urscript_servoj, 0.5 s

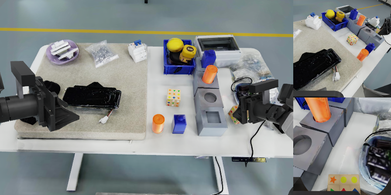R joints -22 112 81 -21 -32 -31, 464 -358 49, 68 30 -68, 36 -93 -5, 52. L joints 18 87 83 -53 55 36, 350 234 218, 56 -68 -48, -66 -71 24, 74. Camera 89 -2 687, 57 2 -82, 5 -100 0
servoj([-0.3774, 1.9631, 1.4086, -0.3582, -0.5526, -0.5366]) # right
rq_move(77) # right
servoj([0.3206, 1.5100, 1.4439, -0.9271, 0.9679, 0.6203]) # left
rq_move(1) # left

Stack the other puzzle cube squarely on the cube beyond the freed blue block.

servoj([-0.3800, 1.9343, 1.4226, -0.3728, -0.5520, -0.5405]) # right
rq_move(220) # right
rq_move(0) # left
